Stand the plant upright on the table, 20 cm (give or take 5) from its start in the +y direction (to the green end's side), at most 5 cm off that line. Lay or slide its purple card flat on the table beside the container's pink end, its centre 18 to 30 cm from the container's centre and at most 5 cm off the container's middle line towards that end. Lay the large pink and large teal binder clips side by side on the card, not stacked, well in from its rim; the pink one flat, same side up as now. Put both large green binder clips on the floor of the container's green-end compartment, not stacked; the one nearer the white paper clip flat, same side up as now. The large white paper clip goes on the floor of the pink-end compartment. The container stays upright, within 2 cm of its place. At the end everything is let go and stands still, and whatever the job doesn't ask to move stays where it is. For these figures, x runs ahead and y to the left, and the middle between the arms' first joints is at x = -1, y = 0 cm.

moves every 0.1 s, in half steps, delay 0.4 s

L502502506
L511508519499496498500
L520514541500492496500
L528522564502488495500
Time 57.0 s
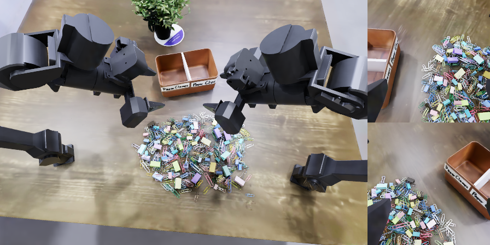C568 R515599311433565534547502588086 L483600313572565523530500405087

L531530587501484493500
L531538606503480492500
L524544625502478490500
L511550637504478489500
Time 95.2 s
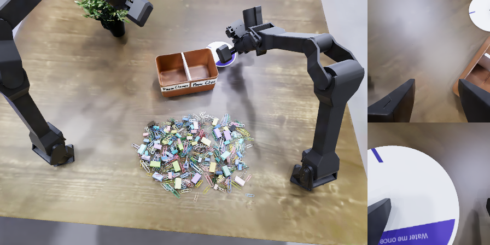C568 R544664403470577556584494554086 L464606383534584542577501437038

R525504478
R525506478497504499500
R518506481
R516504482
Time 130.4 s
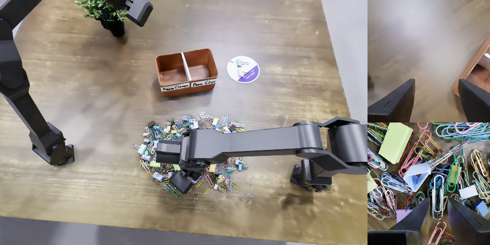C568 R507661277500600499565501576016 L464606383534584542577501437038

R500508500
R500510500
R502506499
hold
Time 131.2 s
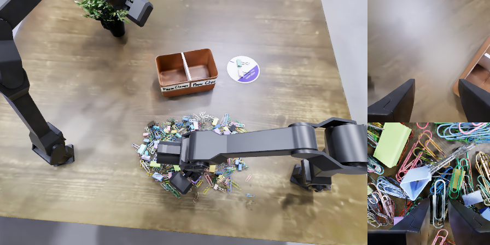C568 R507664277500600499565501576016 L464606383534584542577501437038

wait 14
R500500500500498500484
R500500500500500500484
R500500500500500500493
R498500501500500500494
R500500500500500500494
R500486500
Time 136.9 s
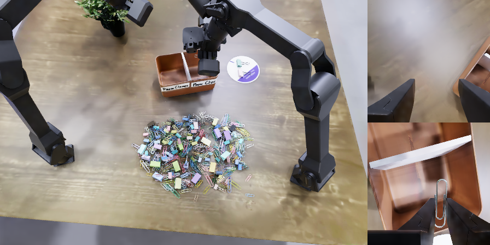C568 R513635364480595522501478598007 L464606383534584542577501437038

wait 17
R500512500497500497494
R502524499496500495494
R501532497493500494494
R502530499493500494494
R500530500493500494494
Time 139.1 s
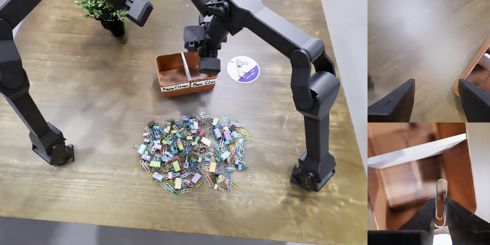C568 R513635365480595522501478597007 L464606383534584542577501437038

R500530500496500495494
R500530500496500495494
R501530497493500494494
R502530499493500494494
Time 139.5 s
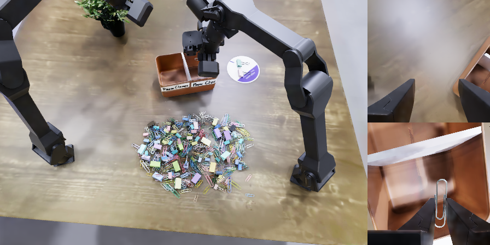C568 R513640364483597518500482598007 L464606383534584542577501437038

R502530499493500494494
R500520500
R499520498497500497494
R499526498496500495494
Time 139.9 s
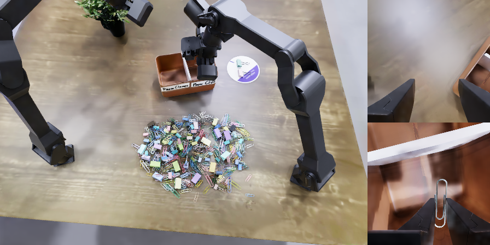C568 R513646364487598514499486599007 L464606383534584542577501437038

R499532498494500496494
R502530499494500496494
R502518499
R500518500497500497494
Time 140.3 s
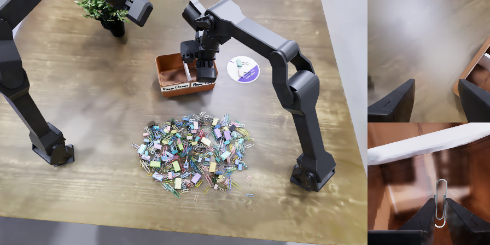C568 R513651364489599511499489599007 L464606383534584542577501437038

R500524500496500495494
R500526500496500495494
R502520499
R500512500
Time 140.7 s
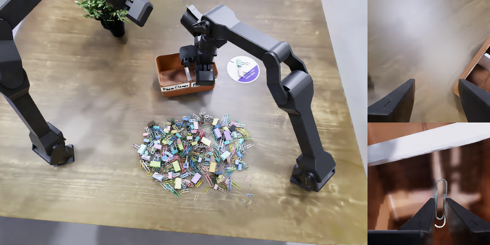C568 R513656364492599508499492600007 L464606383534584542577501437038

R500508500500500500514
R500502500500500500512
R500500500500500500511
hold
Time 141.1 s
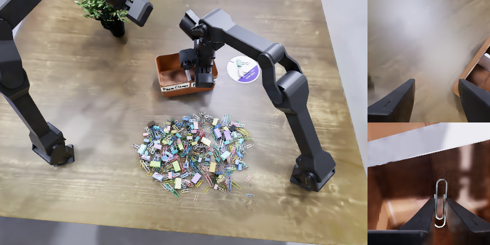C568 R514660363494600505499495600007 L464606383534584542577501437038

hold
hold
R499474503503500503500
R499452503507500506500
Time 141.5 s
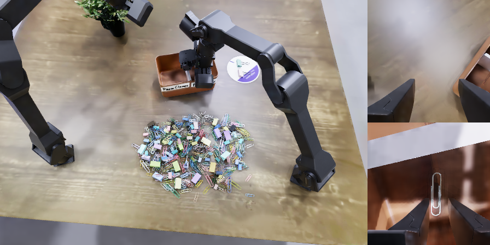C568 R514661363494600505499494600016 L464606383534584542577501437038

R499426503514500511500
R501414502515500513500
R512414502514506518540
R520416502511512521540
R539436505505522522540
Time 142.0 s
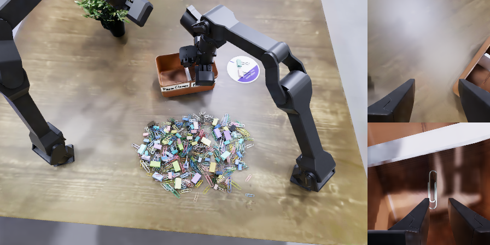C568 R513654364491599509499491600016 L464606383534584542577501437038

R549454503496526521533
R556462504494530520521
R554462503494530522500
R554462503494530522500
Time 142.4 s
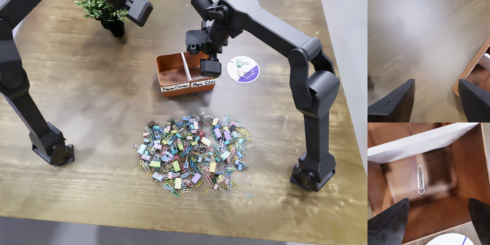C568 R516638364480596519506482598059 L464606383534584542577501437038

R554462503494530522500
R554460505496530521500
R554460503496530521500
R552464504495528519500
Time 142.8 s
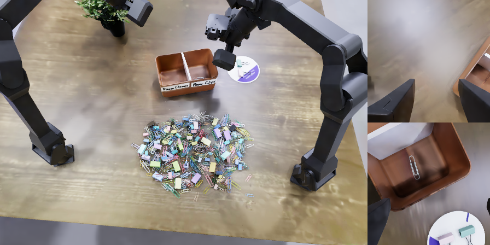C568 R526629366470593521529488595087 L464606383534584542577501437038

R549466503495526519500
R527480501497514512500
R507494501498504505500
hold
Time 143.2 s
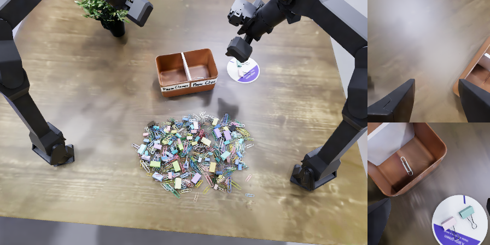C568 R537620367462589525549497587086 L464606383534584542577501437038

hold
hold
hold
hold
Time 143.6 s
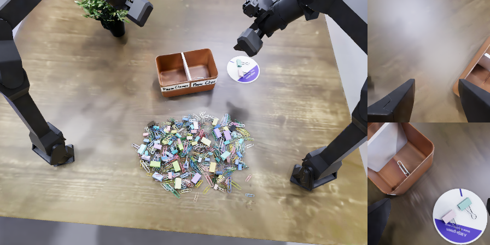C568 R542616368458586527557502582086 L464606383534584542577501437038

hold
L509504492497502499500
L533520475494506501500
L565538444488512503500
L593556412481516506500
L608570381477520508500
L610580352474522511500
L604588327475524517500
L588590307476524521500
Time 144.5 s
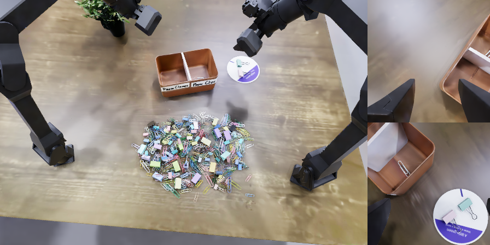C568 R542617368458586527557502582086 L472610375535587536574498432038

L566590295480526524500
L541586293483526527500
L517580303488524527500
L496572319491522526500
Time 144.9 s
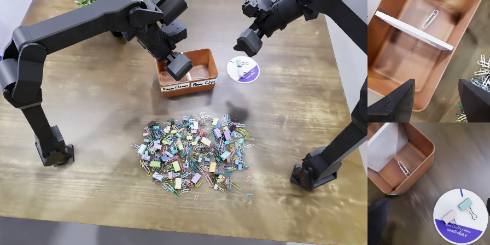C568 R541617368458586527557502582086 L493626344530594516563493422038

L480562343497518523500
L472552375500516520500
L474536409500512515500
L482520449500506509500
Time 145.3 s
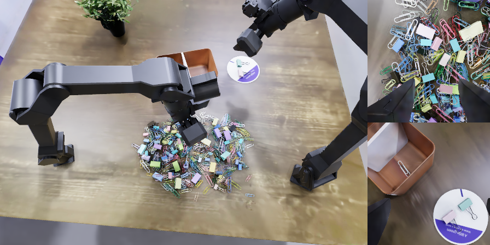C568 R541617368458586527557502582086 L500642304514599502549495413038

L493508479
L497502497
hold
hold
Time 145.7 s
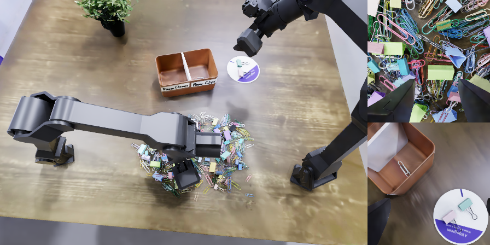C568 R541617368458586527557502582086 L496651281502600501540500408038

hold
hold
L502512499
L502524499500502500500
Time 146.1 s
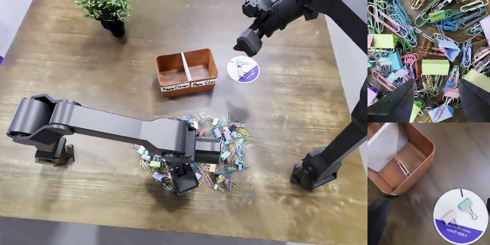C568 R541617368458586527557502582086 L495652280501600501540501408038

L502532499
L502526499502504499500
L500526500
L500528500
L500526500
L500518500
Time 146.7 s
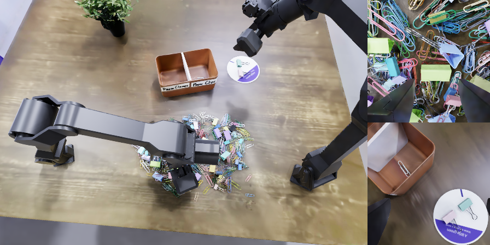C568 R541617368458586527557502582086 L495656280501600501539501408038

L500514500
L500508500498500501485
L500504500500500500485
L500502500500500500494
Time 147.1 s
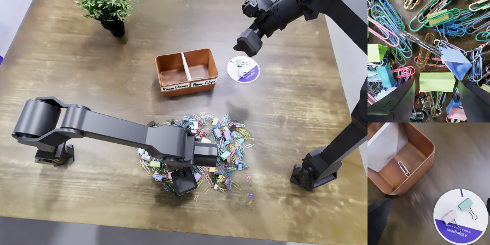C568 R541617368458586527557502582086 L495661280502600502538501408038

L500502500501500502495
L500500500501500502495
L500500500500500500495
L500488500500500500505
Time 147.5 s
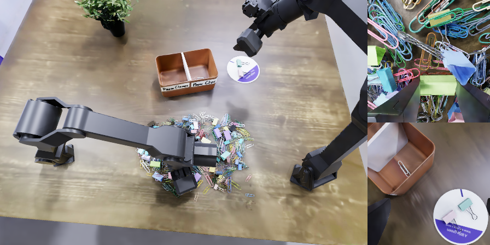C568 R541617368458586527557502582086 L495662280502600502538501408029

L499474498
L499454498
L498444496
L501432523501506497500
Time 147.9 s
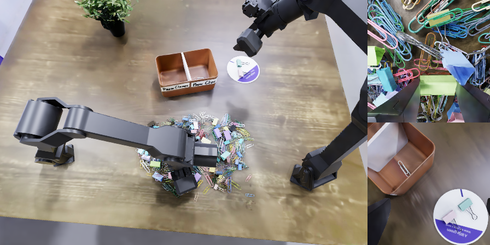C568 R541617368458586527557502582086 L495662280502600502538501408029

L503424553502512495500
L503420577502518495500
L502422584504520494500
L502432575502518495500
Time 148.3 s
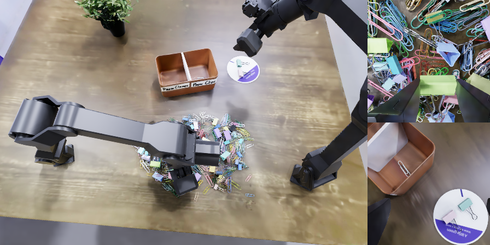C568 R541617368458586527557502582086 L495653280501600502538501407029

L504442564502514495500
L501468532501508497500
L500490511
hold
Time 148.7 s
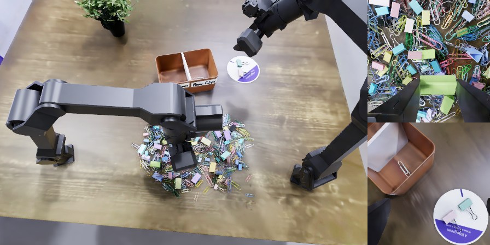C568 R541617368458586527557502582086 L496638294505600502527501404029

hold
hold
hold
L505498515
